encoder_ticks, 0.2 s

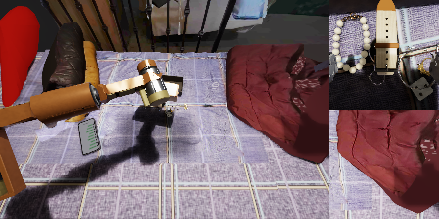R joints 158 -68 -64 -115 15 127 -4, 428 -460 327, 28 0 -96, 2 -100 1, 84. L joints 6 96 -33 -57 -12 74 -58, 481 21 88, 31 -7 -95, -21 -98 1, 64. Camera 170 2 586, 45 0 -89, 0 -100 0
3845,1272,1323,738,2222,3489,2001,84,2117,3137,1671,1401,1914,2887,1390,64

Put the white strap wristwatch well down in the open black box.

3846,1275,1325,739,2224,3490,2000,84,2116,3145,1676,1431,1915,2866,1388,41
